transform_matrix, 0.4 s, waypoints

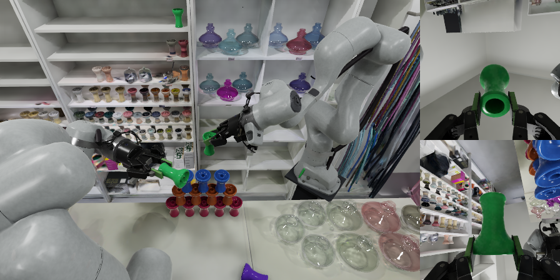R 274 -24 562, 70 34 -62, -42 91 2, 55. L 239 214 598, -97 -26 -1, 26 -97 0, 43. Camera -206 473 1136, 53 -55 -65, -72 -69 0
right matrix: -0.573 -0.419 0.704 0.274 -0.246 0.908 0.340 -0.024 -0.782 0.022 -0.623 0.562; gripper: 0.055
left matrix: 0.013 0.260 -0.965 0.239 0.005 -0.966 -0.260 0.214 -1.000 -0.001 -0.014 0.598; gripper: 0.043

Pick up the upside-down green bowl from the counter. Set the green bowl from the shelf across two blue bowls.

right matrix: -0.529 -0.502 0.684 0.214 -0.304 0.865 0.400 0.024 -0.793 0.004 -0.610 0.591; gripper: 0.014
left matrix: 0.006 0.257 -0.966 0.241 0.001 -0.966 -0.257 0.214 -1.000 0.001 -0.006 0.598; gripper: 0.003
